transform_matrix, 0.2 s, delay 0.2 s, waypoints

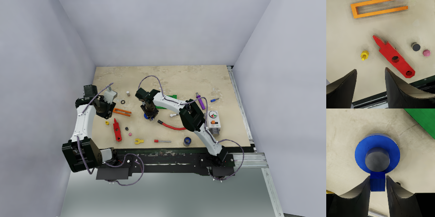R 279 91 31, 8 19 -98, 54 -83 -12, 22. L 255 344 141, 40 -13 -91, -47 -88 -8, 45. Camera -163 8 966, 48 0 -88, -1 -100 -1
right matrix: 0.837 0.541 0.081 0.279 0.520 -0.833 0.190 0.091 0.170 -0.117 -0.978 0.031; gripper: 0.022
left matrix: 0.789 -0.469 0.398 0.255 -0.456 -0.880 -0.134 0.344 0.413 -0.076 -0.908 0.141; gripper: 0.045

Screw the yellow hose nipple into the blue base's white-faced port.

right matrix: 0.980 0.201 -0.014 0.277 0.196 -0.936 0.291 0.084 0.046 -0.288 -0.957 0.080; gripper: 0.009
left matrix: 0.738 -0.658 0.148 0.252 -0.666 -0.746 0.004 0.375 0.107 -0.102 -0.989 0.101
